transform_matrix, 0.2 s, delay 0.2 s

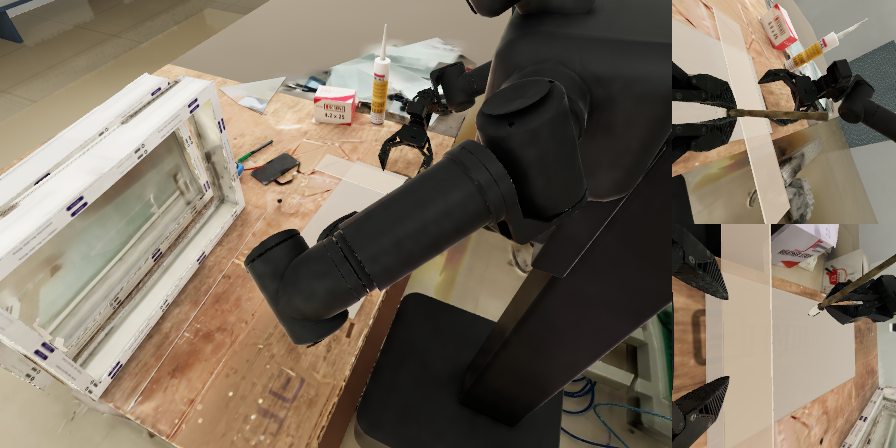R 251 -233 0, 3 76 -64, 100 -4 0, 95. L 203 -87 71, 11 -91 -41, -94 4 -34, 10. Camera 43 618 781, 29 -60 -75, -90 -43 0
right matrix: 0.028 0.999 0.034 0.251 0.644 -0.044 0.764 -0.233 0.764 0.000 -0.645 0.000; gripper: 0.095
left matrix: -0.325 -0.939 0.107 0.203 -0.418 0.041 -0.907 -0.087 0.848 -0.340 -0.407 0.071; gripper: 0.010

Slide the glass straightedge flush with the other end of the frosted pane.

right matrix: 0.032 0.999 0.035 0.250 0.643 -0.047 0.764 -0.224 0.765 -0.002 -0.644 -0.001; gripper: 0.094
left matrix: -0.330 -0.937 0.113 0.209 -0.411 0.035 -0.911 -0.083 0.850 -0.347 -0.397 0.074; gripper: 0.000
